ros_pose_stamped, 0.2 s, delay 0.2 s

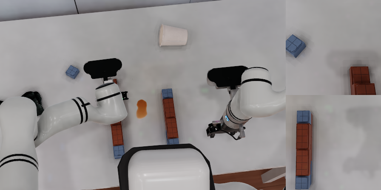R 231 -207 153, 0 0 -100, 1 -100 0, 46. L 415 77 39, 37 0 -93, -1 -100 0, 45. Camera -11 40 1162, 35 -5 -94, -13 -99 0
right_pose: {position: {x: 0.2309, y: -0.2071, z: 0.1528}, orientation: {x: -1.000, y: -0.003, z: 0.000, w: 0.001}}
right_gripper: {position: 0.0463}
left_pose: {position: {x: 0.4148, y: 0.0775, z: 0.0387}, orientation: {x: -0.982, y: 0.003, z: -0.190, w: 0.001}}
left_gripper: {position: 0.0446}

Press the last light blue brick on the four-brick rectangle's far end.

right_pose: {position: {x: 0.2312, y: -0.2070, z: 0.1527}, orientation: {x: -1.000, y: -0.003, z: 0.000, w: 0.001}}
right_gripper: {position: 0.0467}
left_pose: {position: {x: 0.4152, y: 0.0786, z: 0.0519}, orientation: {x: -0.982, y: 0.003, z: -0.190, w: 0.001}}
left_gripper: {position: 0.0471}
